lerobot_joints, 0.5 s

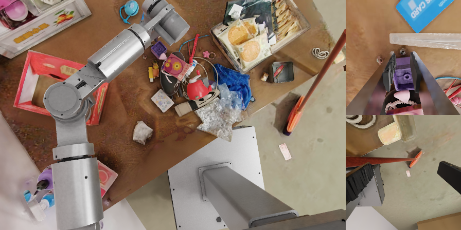R joints 121 -61 -71 -101 9 140 -9, 412 -525 82, -3 0 -100, 2 -100 -1, 96. L joints 10 73 12 -53 -87 78 -80, 624 251 53, 0 0 -100, 44 -90 0, 20. Camera 342 293 960, 0 -8 -100, -16 -98 8
{"right_j1.pos": 121.0, "right_j2.pos": -60.8, "right_j3.pos": -71.0, "right_j4.pos": -101.4, "right_j5.pos": 9.0, "right_j6.pos": 140.5, "right_j7.pos": -8.7, "right_grip.pos": 100, "left_j1.pos": 9.7, "left_j2.pos": 72.5, "left_j3.pos": 12.3, "left_j4.pos": -53.1, "left_j5.pos": -87.2, "left_j6.pos": 78.2, "left_j7.pos": -80.4, "left_grip.pos": 21}

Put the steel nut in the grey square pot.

{"right_j1.pos": 121.0, "right_j2.pos": -60.8, "right_j3.pos": -71.0, "right_j4.pos": -101.4, "right_j5.pos": 9.0, "right_j6.pos": 140.5, "right_j7.pos": -8.7, "right_grip.pos": 100, "left_j1.pos": 12.3, "left_j2.pos": 73.0, "left_j3.pos": 13.0, "left_j4.pos": -51.1, "left_j5.pos": -86.5, "left_j6.pos": 75.5, "left_j7.pos": -81.6, "left_grip.pos": 20}
